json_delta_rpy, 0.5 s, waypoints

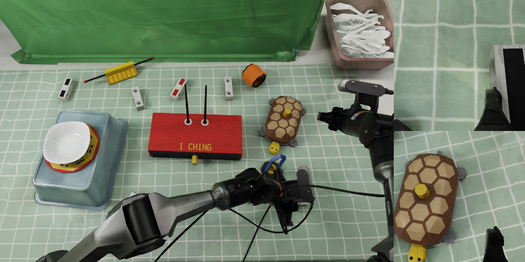R 371 -373 203, 56 -11 -82, -19 -98 0, 38. L 202 -281 43, 5 -63 -77, -100 -7 -1, 26. Camera 6 -30 848, 45 2 -89, 2 -100 -2

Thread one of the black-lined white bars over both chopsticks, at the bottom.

{"right": {"position": {"x": -0.2, "y": 0.6, "z": 0.7}, "rotation": {"roll": 0.0, "pitch": 0.1, "yaw": 0.2}, "grip": 0.39}, "left": {"position": {"x": -0.7, "y": 35.0, "z": 35.0}, "rotation": {"roll": -0.7, "pitch": -0.2, "yaw": 0.1}, "grip": 0.00}}
